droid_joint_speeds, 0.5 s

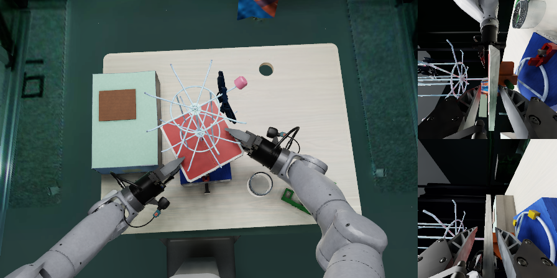R joints -69 -63 27 -32 104 26 67, 407 -105 161, 54 84 -1, 1 -2 -100, 33. L joints 86 -61 -34 -56 74 -12 55, 338 30 158, 60 -80 3, 2 -2 -100, 33. Camera 149 -38 1163, 23 -1 -97, -5 -100 0

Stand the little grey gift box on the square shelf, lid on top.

[-0.02, 0.04, 0.00, -0.03, 0.00, 0.00, 0.01, 0.58, 0.10, 0.13, -0.01, -0.09, -0.03, -0.01, 0.05, 0.57]
